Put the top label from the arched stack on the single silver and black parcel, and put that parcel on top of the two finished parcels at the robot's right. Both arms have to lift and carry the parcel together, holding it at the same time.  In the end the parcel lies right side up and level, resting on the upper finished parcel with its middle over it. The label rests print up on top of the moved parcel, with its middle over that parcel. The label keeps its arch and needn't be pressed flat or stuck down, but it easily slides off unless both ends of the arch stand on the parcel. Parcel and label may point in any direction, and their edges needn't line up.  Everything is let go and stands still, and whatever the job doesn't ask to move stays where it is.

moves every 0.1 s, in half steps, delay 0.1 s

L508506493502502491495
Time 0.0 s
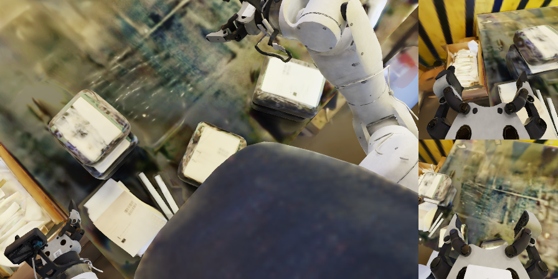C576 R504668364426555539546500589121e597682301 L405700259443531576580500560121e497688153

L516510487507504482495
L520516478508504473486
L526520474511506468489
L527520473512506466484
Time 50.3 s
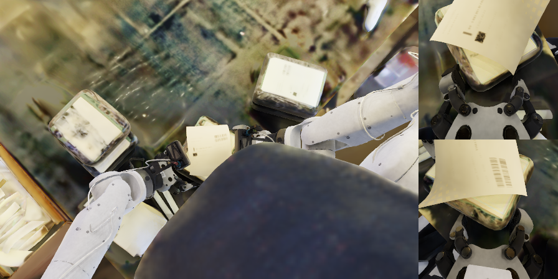C576 R516742304420560505504497600098e619645316 L488742292568563537549498413104e431654206

R478476493 L525476507
R478470493499498507500 L526470506504502495500
R478466493499498507500 L526466506505502494500
R479464491499498507500 L526464506503502493500
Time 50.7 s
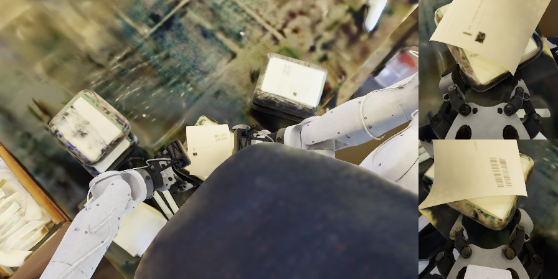C576 R516741304421561506504496600098e619644316 L488740292567564538550499413104e430653205

R478462493499498507500 L526464506503502493500
R478468493498498509500 L525470507503502493500
R478476493498498509500 L525478507503502493500
R479478491499498507500 L526482506502502494500
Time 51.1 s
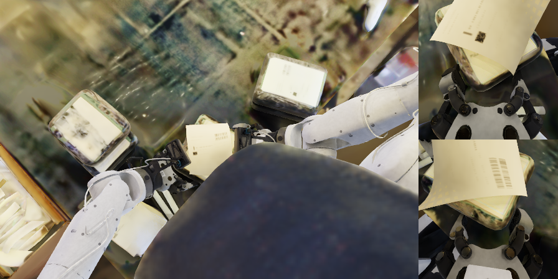C576 R516739304421561506505497600098e619642317 L488738292567564538550499413104e429652205

R479478491499498507500 L526482506502502494500
R476478491498498509500 L526482506503502493500
R476480491498498509500 L526482506503502493500
R476480491498498509500 L526482506503502493500
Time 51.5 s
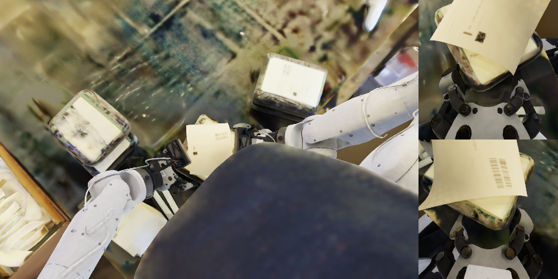C576 R516739304421561506505497600098e619641317 L488738292567564538550499413104e429652204

R476478491498498509500 L526482506503502493500
R478466493498498509500 L526468506503502493500
R478452493500498510500 L528454507502502494500
R479432494501498508500 L528436510502502494500
R481418495501498508500 L528422510503502493500
R484410498501496508500 L533414513505502491500
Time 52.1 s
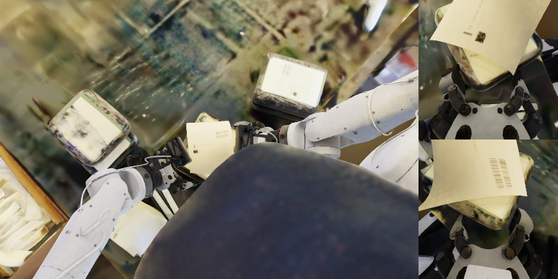C576 R516731304421561506505497600098e620634317 L488730293566565538550499413104e427648203

R487410500498496509500 L536412516505502491500
R500412510500494510500 L548412523503502493500
R509414517501494508500 L559416529503500493500
R521426525502492507500 L569428535505500494500e508498522
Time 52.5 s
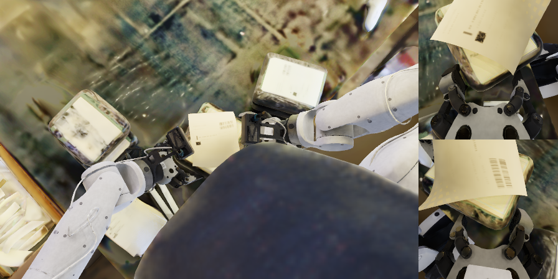C576 R520718308421561505504497600098e621619317 L492717296566564539551498414104e425644204

R526436528501492508500 L576438540505500494500e515506530
R517456517499492507500 L566454530503500493500
R521466519499492504500 L569460529503500493500
R528468525498492506500 L578460537503500493500
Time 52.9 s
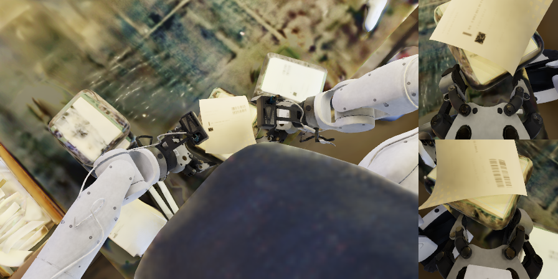C576 R528711315420560503501497600098e620604314 L500711302565564541554499416104e427644208

R521472519499494507500 L570464531503502493500
R523478519499494507500 L572468532503502493500
R532478528499492507500 L581470539503500493500
R522482520499492504500 L570472531503500493500
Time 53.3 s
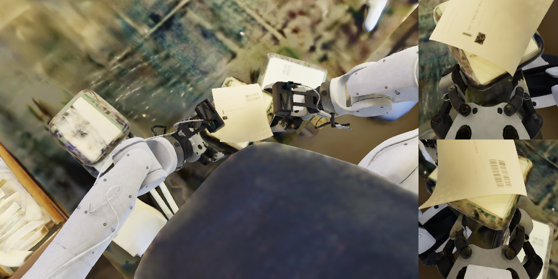C576 R537708323420560501498496600098e619598312 L510709310563564543556499417104e432645215

R523486519499492504500 L570476531503500493500e533522532
R531488525498492506500 L580478538503500493500e543526539
R523490519498494506500e492492504 L572478532505500491500
R522490517498494506500e492496507 L569478532503500493500
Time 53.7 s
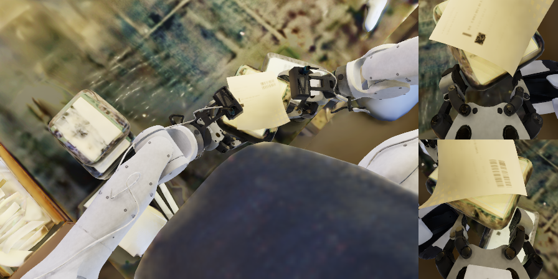C576 R545708330420560499496496600098e619595311 L519709316563564545559499419104e438648222

R530490527498492506500 L578478540503500493500
R521492519498494506500 L569478532503500493500
R522494517496494505500 L569480529502500494500
R530494524496492505500 L577480538502500494500
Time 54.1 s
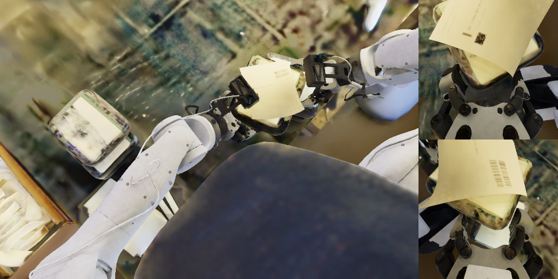C576 R554707337420560497493496600098e618595312 L527709323562564546561499421104e446650228

R522494517496494505500 L567478531503500493500
R519498515495494506500 L567480528503500493500e548516523
R522498517497494507500 L569480532503500493500e554516525
R520498516498494506500 L566480530503500493500
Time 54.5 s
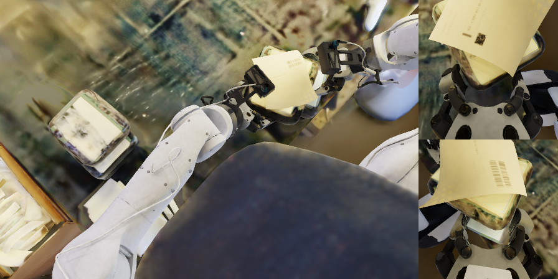C576 R562707345420560495490496599099e618597313 L536709329561564548562499422104e454651233

R512500510496494505500 L558482523502500494500
R506504505496496505500 L552482521504500495500
R502504501496496505500 L546482516505502494500
R497502498495496506500 L543482514503502493500
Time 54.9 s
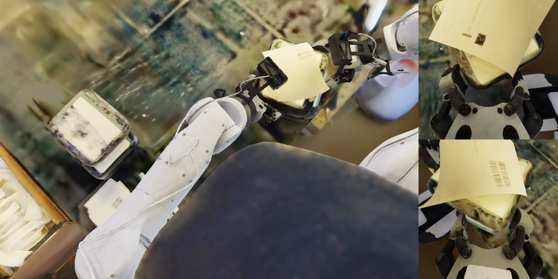C576 R568708349421560494489496599099e619599314 L542710333560564549564499423104e461652237

R494500495495496506500 L540482511502502494500
R488500490498496506500 L532480508504502495500
R486500489498496506500 L531482507505502494500
R488502490495496506500 L533484506503502493500
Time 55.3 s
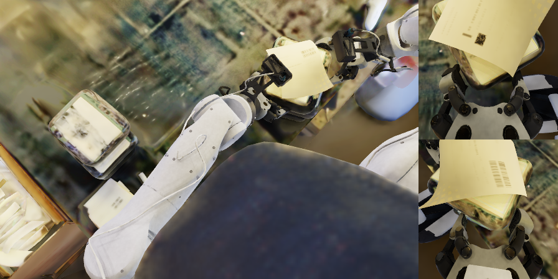C576 R570708351420560493488495599099e619601314 L544710335559564549564500423104e464652238

R490504490495496506500 L535484507503502493500
R489504491496496505500 L534484509502502494500
R488502490496496505500 L532482508502502494500
R486500486495496506500 L530480504503502493500e514508501
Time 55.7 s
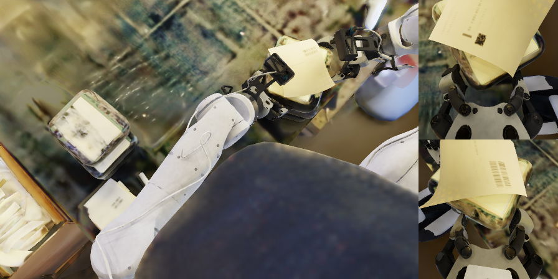C576 R571709352421560493488496599099e619602315 L546711336559564549564499423104e466653239

R483500483495498506500 L527480501503504493500e510508498
R481498482495498506500 L526478500503504493500
R481498482498498506500 L524478502504502495500
R483498483498496506500 L526478500504502495500
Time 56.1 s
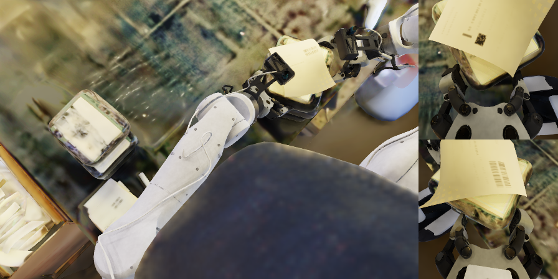C576 R571709352420560493488495599099e619603315 L546712336559564549564499423104e467654238

R483498483495496506500 L526476500503502493500
R483498483495498506500 L526476500503504493500
R481498485496498505500 L524476502503504493500
R481498485496498505500 L524476502503502493500
